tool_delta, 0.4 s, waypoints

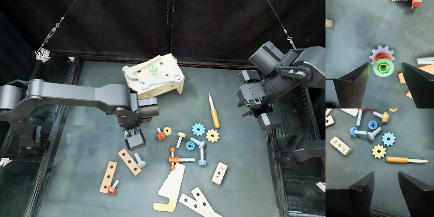R 256 601 278, -33 94 -7, -20 1 98, 33. L -116 724 253, -1 100 0, 38 1 -92, 46. Camera 793, 0 90 43, 100 0 0

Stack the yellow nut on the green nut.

R500500500500500500501 L623537503503520462494
